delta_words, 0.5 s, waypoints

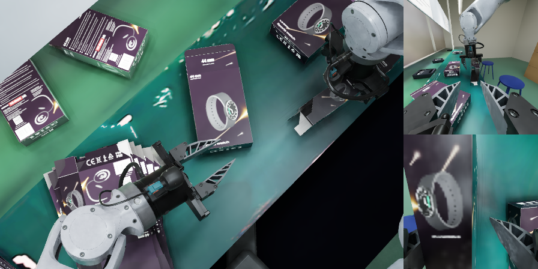R 273 935 344, 3 100 -4, -57 5 82, 71. L 34 843 185, 80 20 57, 58 0 -81, 39. Camera 983, 0 97 25, 100 0 0

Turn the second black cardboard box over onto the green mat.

R right 2 down 3 near 3 tipaway 2 tipleft 2 close 1 L right 0 open 1
